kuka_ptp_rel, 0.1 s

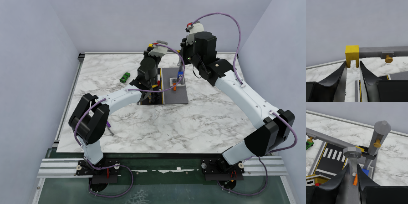R joints 28 91 89 -18 12 3, 446 -103 318, 91 25 -33, 27 -96 2, 10. L joints -40 104 74 41 -37 21, 486 49 295, 99 -3 13, 1 -96 -27, 18. Camera -108 40 840, 49 -1 -87, -1 -100 0

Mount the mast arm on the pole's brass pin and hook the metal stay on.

R: GRIP(0.0)
L: PTP_REL {A1 -0.05, A2 0.16, A3 0.10, A4 0.05, A5 -0.10, A6 -0.05}
L: GRIP(0.0)
